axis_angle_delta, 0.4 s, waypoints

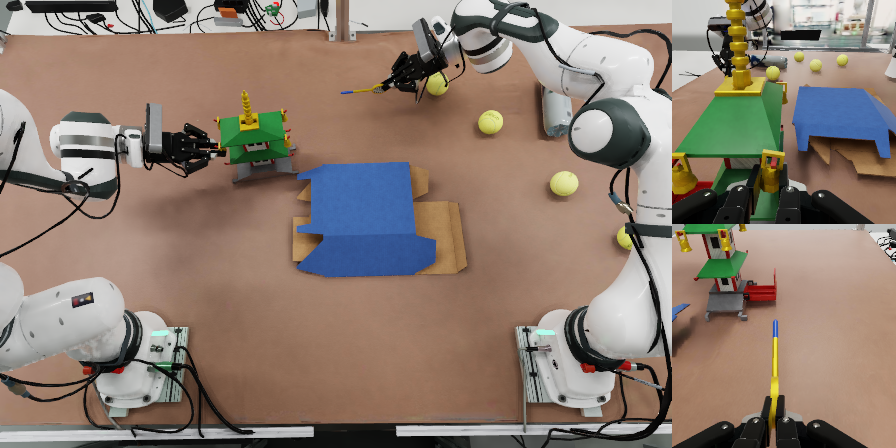R 688 -112 111, -13 82 -56, 99 15 -1, 7. L 449 321 167, 14 -93 -34, -99 -14 -1, 20. Camera -81 21 1039, 35 1 -94, 0 -100 -1

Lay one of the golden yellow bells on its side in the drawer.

right position: 0.0 0.0 0.0; gripper: 0.0
left position: -0.4 -0.1 0.0; rotation: -0.11 0.99 0.02 0.5; gripper: 0.0
